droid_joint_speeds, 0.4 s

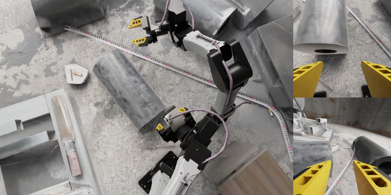R joints -13 112 63 32 -70 -28, 476 -126 179, 54 84 -9, 83 -51 21, 47. L joints -79 63 45 -58 -38 -68, 140 -5 134, 65 -8 -76, -11 -99 1, 83. Camera 182 81 981, 10 -9 -99, -69 -72 0

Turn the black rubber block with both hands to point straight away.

[0.00, 0.01, 0.00, 0.02, 0.00, 0.00, 0.50, 0.00, 0.00, 0.00, 0.00, 0.01, 0.01, 0.12]
